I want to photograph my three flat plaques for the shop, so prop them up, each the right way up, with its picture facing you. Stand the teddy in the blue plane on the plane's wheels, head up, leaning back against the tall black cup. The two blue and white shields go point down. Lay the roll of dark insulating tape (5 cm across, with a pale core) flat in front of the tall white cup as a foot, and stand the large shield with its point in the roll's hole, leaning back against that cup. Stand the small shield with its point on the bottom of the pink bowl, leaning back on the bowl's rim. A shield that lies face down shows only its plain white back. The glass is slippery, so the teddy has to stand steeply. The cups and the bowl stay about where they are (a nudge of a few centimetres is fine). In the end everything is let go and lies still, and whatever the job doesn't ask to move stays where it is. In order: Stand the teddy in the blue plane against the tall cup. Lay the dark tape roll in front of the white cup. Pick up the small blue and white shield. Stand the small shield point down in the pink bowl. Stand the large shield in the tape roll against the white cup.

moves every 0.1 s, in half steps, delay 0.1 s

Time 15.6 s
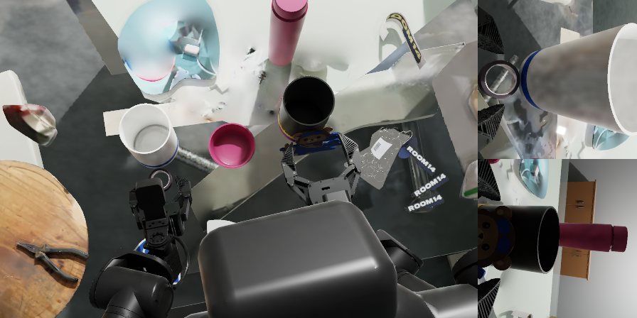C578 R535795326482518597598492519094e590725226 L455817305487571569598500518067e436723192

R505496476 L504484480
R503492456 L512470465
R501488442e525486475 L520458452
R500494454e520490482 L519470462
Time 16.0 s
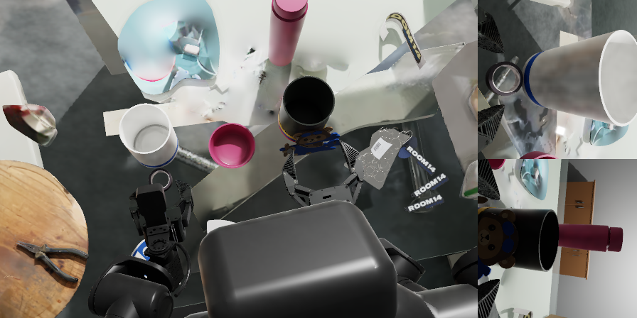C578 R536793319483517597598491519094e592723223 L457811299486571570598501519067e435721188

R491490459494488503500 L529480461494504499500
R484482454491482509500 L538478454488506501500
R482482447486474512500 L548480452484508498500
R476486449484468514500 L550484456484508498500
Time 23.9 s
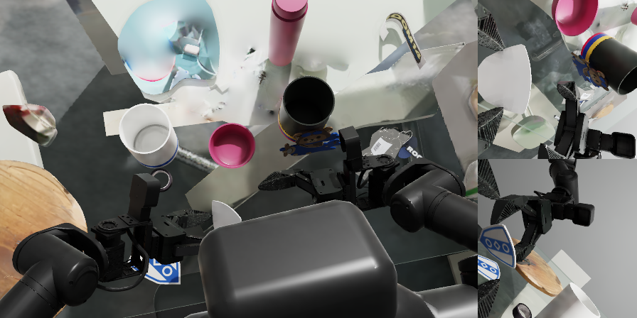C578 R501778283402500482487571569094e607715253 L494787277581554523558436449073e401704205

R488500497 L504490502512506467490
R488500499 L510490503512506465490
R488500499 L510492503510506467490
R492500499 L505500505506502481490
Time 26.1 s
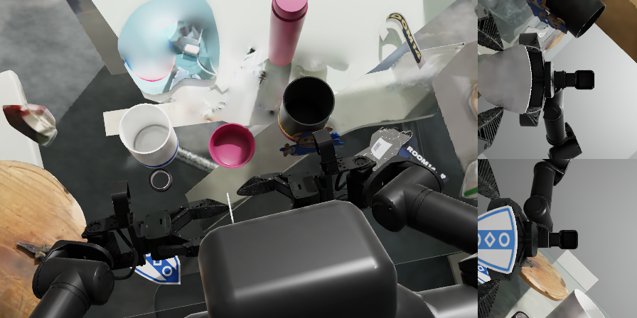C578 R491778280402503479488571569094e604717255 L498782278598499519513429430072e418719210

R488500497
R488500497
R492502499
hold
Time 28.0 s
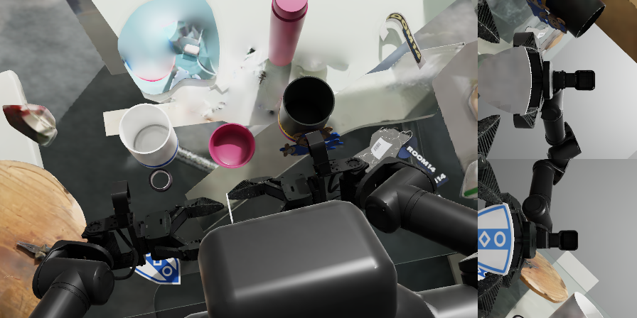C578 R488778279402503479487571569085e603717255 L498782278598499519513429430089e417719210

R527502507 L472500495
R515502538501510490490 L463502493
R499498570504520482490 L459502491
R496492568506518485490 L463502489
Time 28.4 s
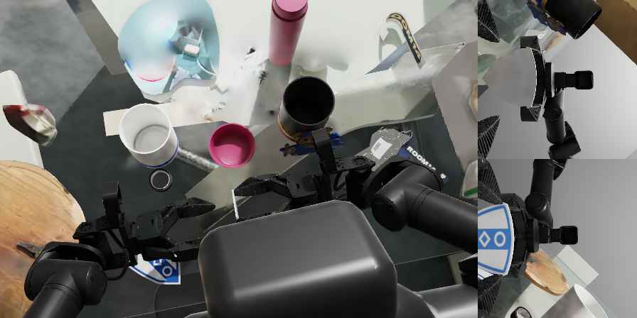C578 R490779285401510486497572570085e606716255 L492781278598499519513429430089e416718210

R496502568506518483490 L463504489
R493516572507522479490 L461502487
R495510558506518485490 L467502490
R497512556506520485490 L467502490
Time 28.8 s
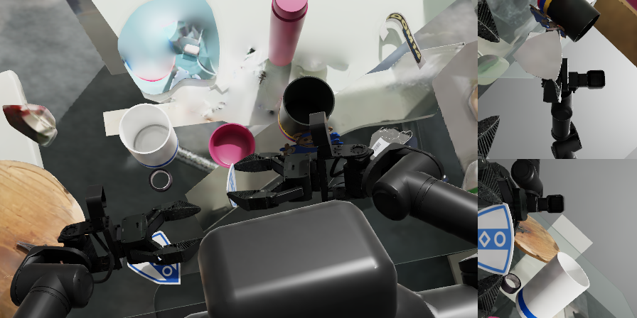C578 R488780297402522499515568572085e608714256 L486782277598499519513429430089e414717209

R498524568507526477490 L463502489
R498524566505528474490 L457504491
R497522560505528476490 L461502491
R497522554507528477490e486514484 L463500491
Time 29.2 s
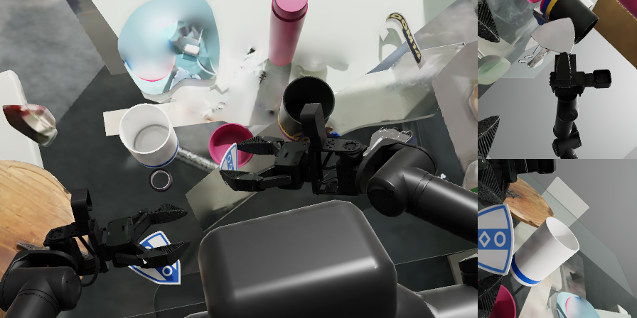C578 R488786310410539520541560569085e607715256 L479782275598499519513429430089e412715209

R500522548507526475490e482516482 L465500492
R501520542505528476490 L467502492
R503520541507528477490 L469502492
R504522533507528477490 L468500494
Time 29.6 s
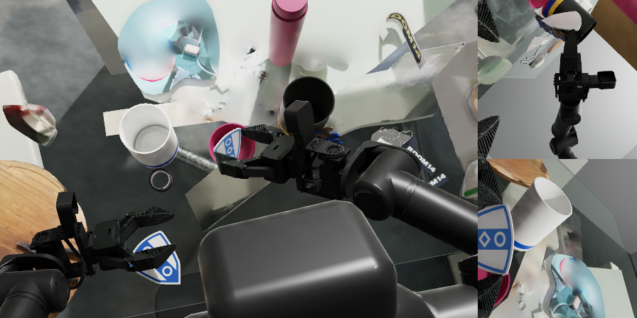C578 R488792319425554539565546561085e603718253 L473782274598499519513429431089e411715209

R504522531505528476490 L470500496
R503520525505528476490 L472500497500500500505
R503518525507528477490 L474498495500500500505
R502518518505526476490 L474500495
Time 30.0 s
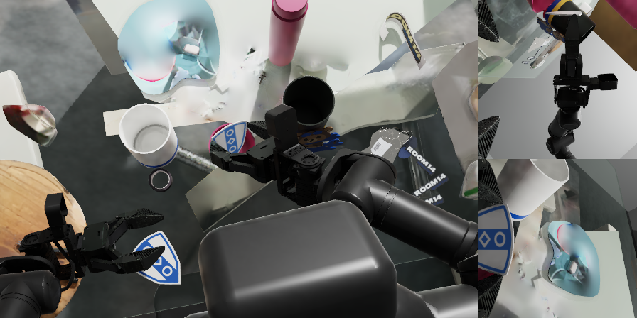C578 R490796326446563556583529547085e596722251 L468782273598498519513429431092e410714210

R503520512503524476490 L476500495
R499512508502516486490 L484500498
R499510508503514488490 L486498498
R510514513504518482490 L486498496
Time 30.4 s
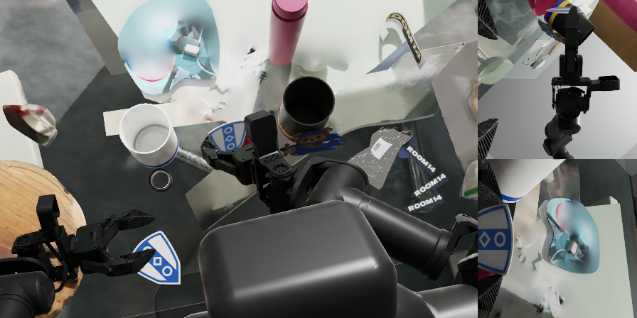C578 R492799328464568564592516535085e587725249 L465782272598499519513429431094e409714210

R503512508504518484490 L484500496
R501510508504518484490 L484500496
R503512508504522482490 L486498498
R501510508504518484490 L486498498
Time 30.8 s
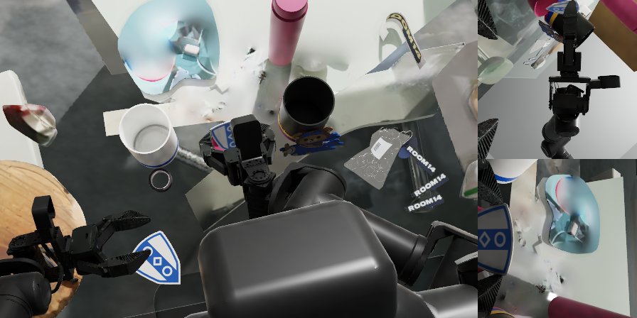C578 R493801330483569570598503521085e579727248 L463782272598499519513429431094e409714210

R498506504501508492490e476502511 L490498499
R500502504e496498514 L494500497
R505500509 L496498498
R507502507 L496498498
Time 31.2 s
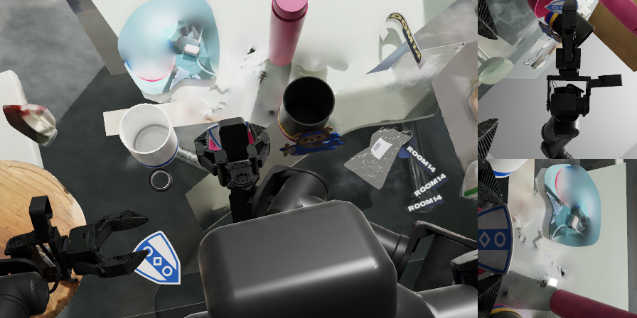C578 R492802329487569571598500518085e574728248 L462782272598499519513429431094e409713210

R507502505 L496498498
R505502505
R504502502
hold
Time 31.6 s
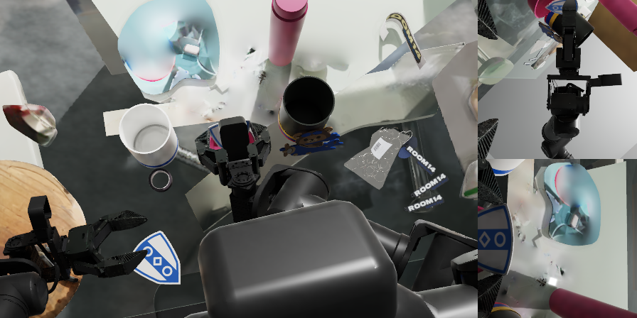C578 R493802330487569571598500518085e574728249 L462782272598499519513429431094e409713210

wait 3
R500506500
R500512502
R496512500
R494510499
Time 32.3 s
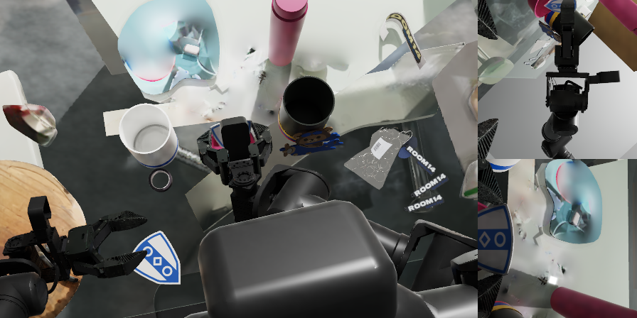C578 R494804330488569571598499517085e574728249 L462782272598499519513429431094e409713210

R494512499e500498516
R494510499e502496520
R500510502
R500512502
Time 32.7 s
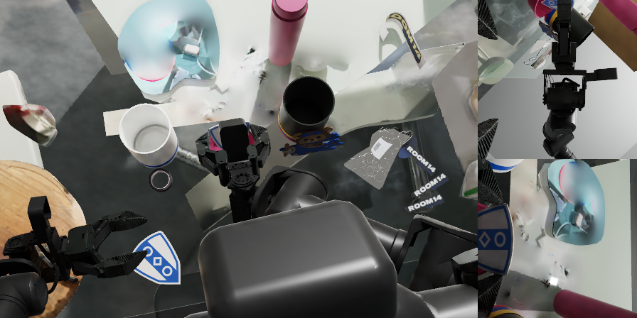C578 R493806330488569571598500517085e574727251 L462782272598499519513429431094e409713210

R498512498
R494510497
R494512499e496498514
R494512499e498496516
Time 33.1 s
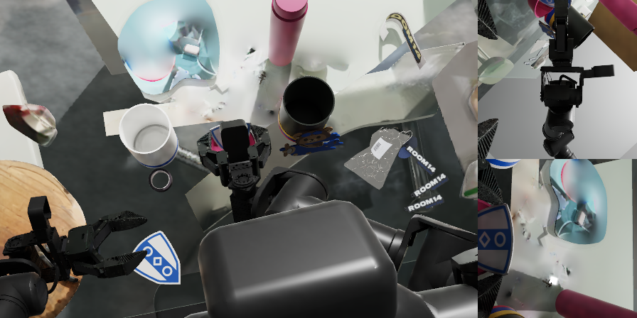C578 R493809330487570571598500517085e573727252 L462782272598499519513429431094e409713210

R498510502
R500510500
R496510498
R494506499
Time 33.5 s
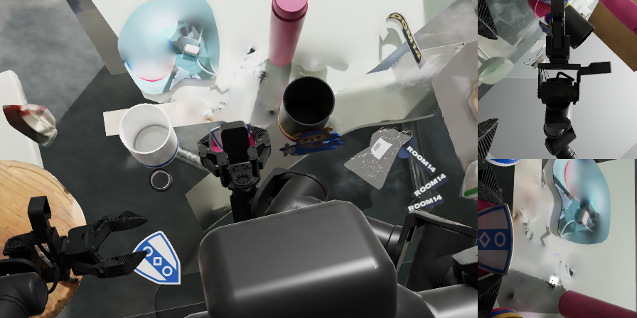C578 R493811330488569571598499517085e572727253 L462782272598499519513429431094e409713210

R494506499
R496504500e500496514
R496506498e502496516
R500500500500500500490
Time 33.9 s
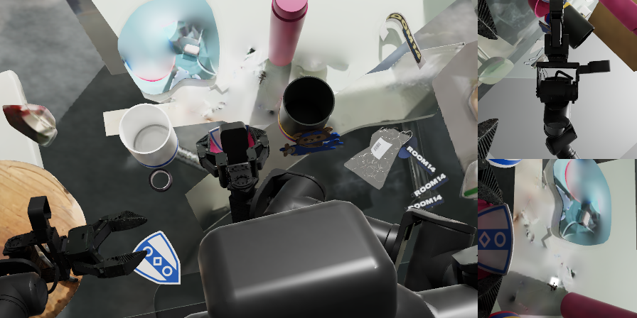C578 R492812330487569571598500518085e572727254 L462782272598499519513429431094e409713210

R500500500
hold
hold
hold
R498500500500498500514 L499516492491494509500
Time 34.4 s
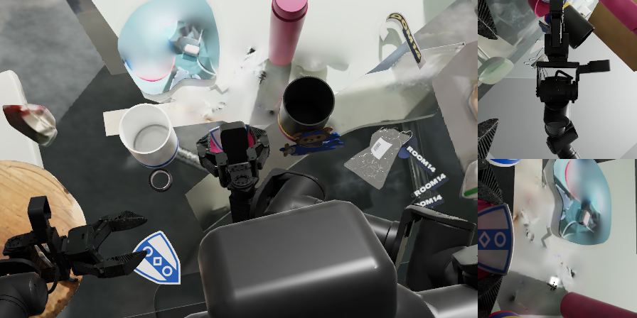C578 R493812330488569571599500517085e572727255 L462782272598499519513429431094e408712209

R498500498500498500510 L496532481482486516500
R499498496500500500508 L495538471478482517500
R499496494500500500505 L497538471476482517500
R501490488 L497534473476484517500
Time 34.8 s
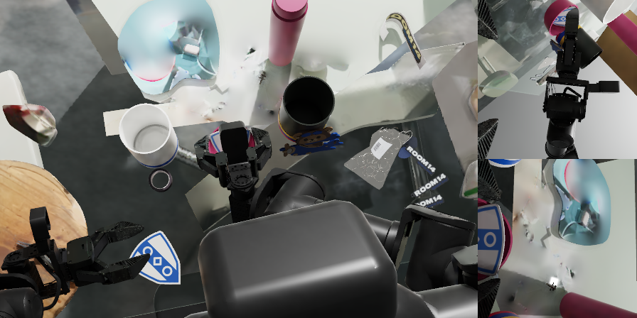C578 R492811330487569571599500517094e573726255 L461789269594515531530423444094e404707203

R504486480e520498504 L497532475478484517500
R522476466e544496499 L498526480480486514500
R537464462 L500520480482488512500
R548462457 L500520486484488512500
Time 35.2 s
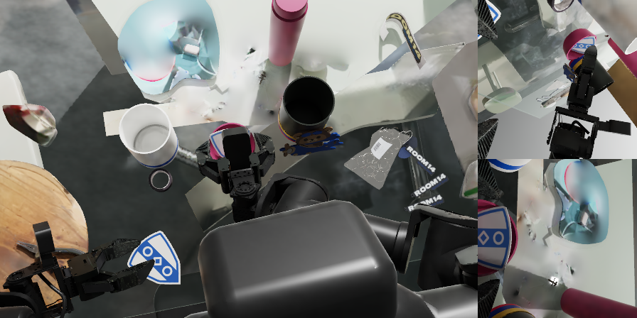C578 R496805325488569571599500517094e579726255 L460795266588530538545420460094e400702198

R532482470 L501512488491494507500
R539488475 L501512490491494507500
R554482472 L497518494487490510500
R568478468 L499518490485490510500
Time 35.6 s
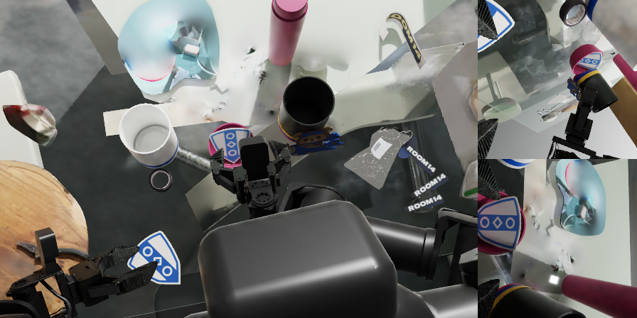C578 R504801320487569571598500517094e589724253 L460798264583539541552420469094e398698195

R545488479 L501512492491494507500
R547490482 L501512492491494507500
R557482479 L499518494487488510500
R567484478 L499516492484488512500
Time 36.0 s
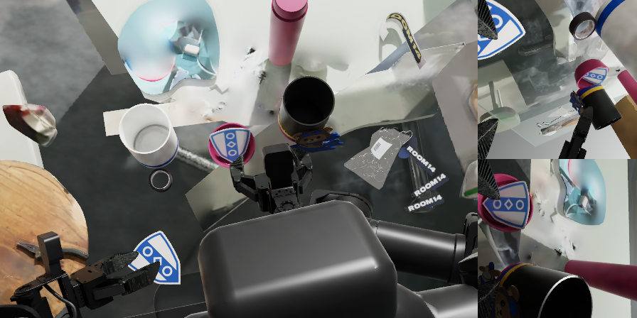C578 R514797316487569571598501518094e600720250 L459801263577547543559422480094e397695194

R569484478 L501516488482488512500
R571482478e562466473 L499518490482488514500
R555488483e545472475 L501514490487490510500
R557490483 L501516492484488512500
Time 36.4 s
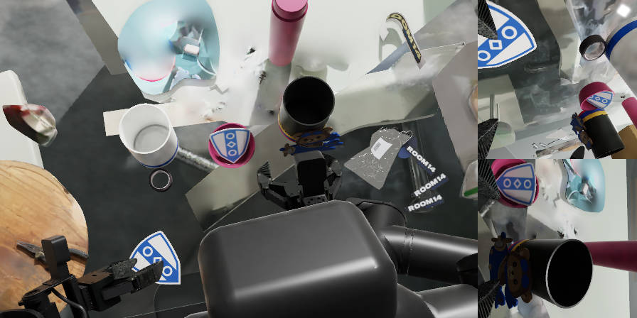C578 R526794312487569571598500517094e612713247 L459804262569559543567426494094e395692193

R563486481 L499522492480484516500
R571486482 L503518492480484518500
R567488482 L501518492478484517500
R560488483 L503516492478484515500
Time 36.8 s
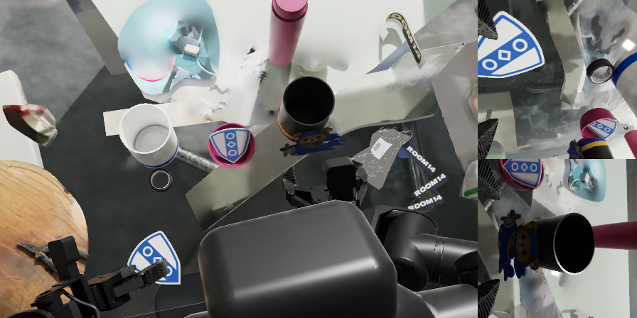C578 R538791309487569571598501517094e621706245 L458809260554574540576436514094e395692192

R556488485 L500516496480484516500e514512488
R550490486 L504516497478482515500e518520484
R548490488 L504516497478480517500
R542492487 L506514499480482518500
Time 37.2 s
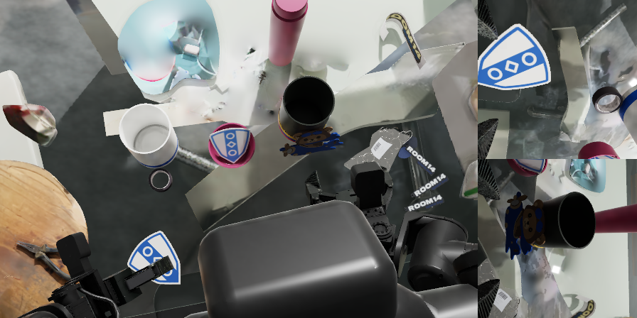C578 R548788307487569571599500517094e628698244 L457813259538586533580451534094e398694190

R540492489 L508512501480482516500
R535492490 L505510505480482516500
R533492490 L506510503480484516500
R529492491 L507510505480484516500
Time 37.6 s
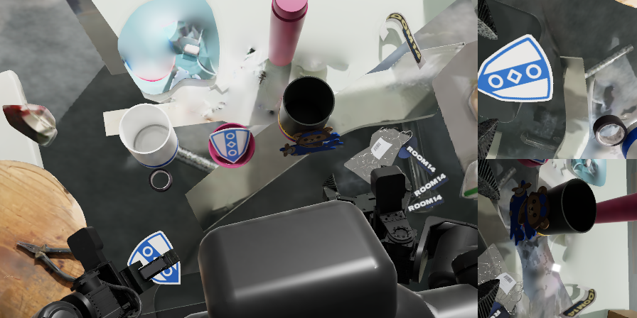C578 R555787305487569571599500517094e632692244 L456816257522595522580469551094e403700189

R525494491 L507510505482484514500
R517496494 L509506507489490509500
R513496496 L503506504489490509500
R513494496 L500508500487488510500
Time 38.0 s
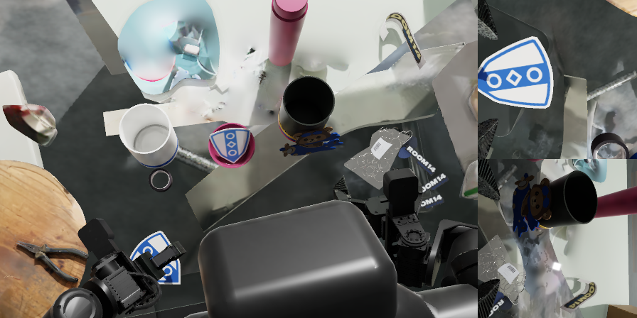C578 R559786304488569571599500517094e634688244 L456818257512598513577483561094e409707190

R515496494 L504508502487488510500
R515496494 L504508502486488512500
R513496494 L503508504484486512500
R511496493 L506508503487488510500
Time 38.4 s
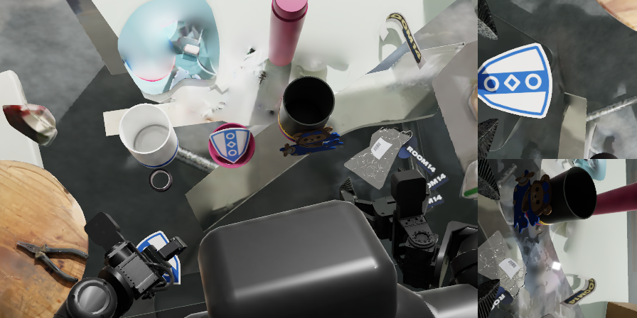C578 R562785303488569571599500517094e635686245 L456820257502600502572497569094e414712192

R507498495 L503504506495494505500
R500500496 L503502504
hold
hold
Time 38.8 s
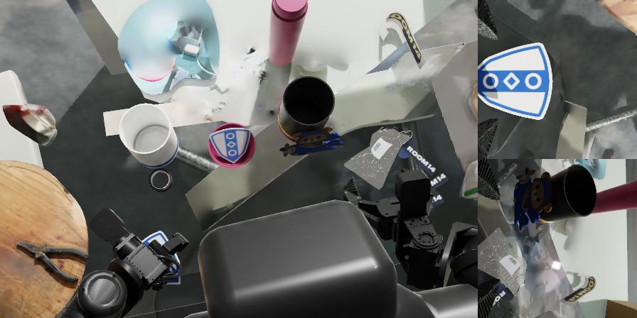C578 R563785303487569571598500517094e636685245 L457820258500600500570500571094e417715193

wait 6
L502506498
L504510499
L504508500
L502508502
L502512502
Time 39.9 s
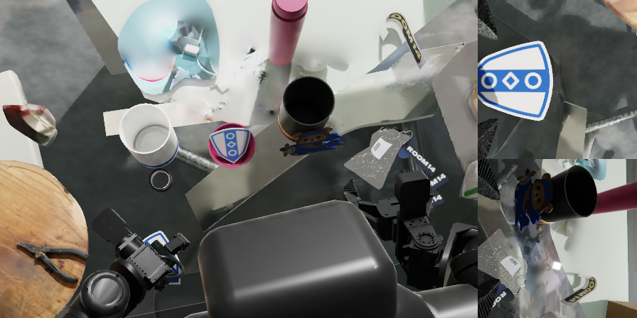C578 R563785303487569571598500517094e636685245 L457822257499600500570500572094e418715194

L502510500
L502508500
L502510502
L504510500
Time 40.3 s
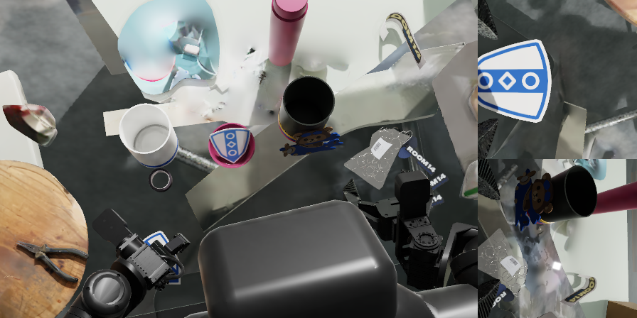C578 R563785303487569571598500517094e636685245 L457824257499600500570500572094e418716194

L502508500
L502506500
L502506502
L502506502
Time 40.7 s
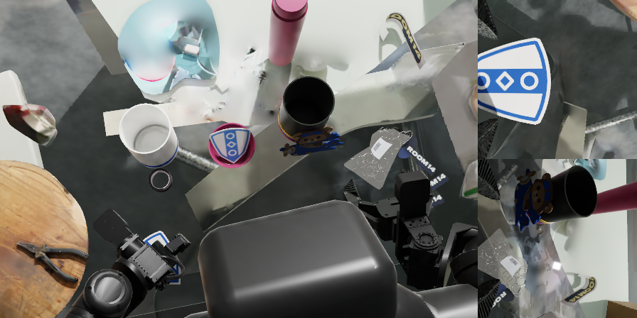C578 R563785303487569571598500517094e636685245 L457825257499600500570500572094e419716195

L502506500
L502508498
L500500500
hold
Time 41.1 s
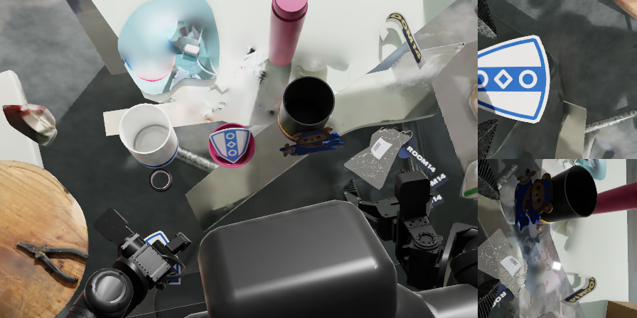C578 R563785303487569571598500517094e636685245 L457826258499600500570500571095e419717195

hold
hold
L500494500500500500492
L500490500500500500492
L500488500500500500484
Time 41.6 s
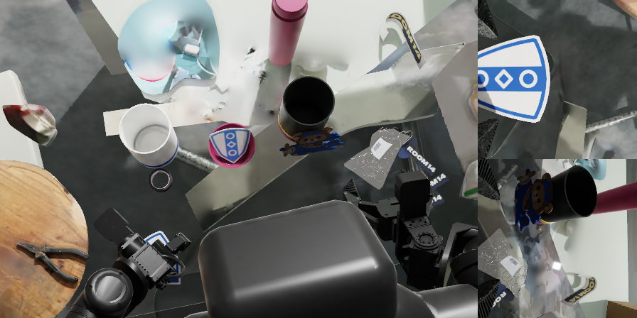C578 R563785303487569571598500517094e636685245 L457825258500600500570500571091e419716195

L498492498500500500487
L498496498500500500481
L498500498500500500484
L500494498500500500483
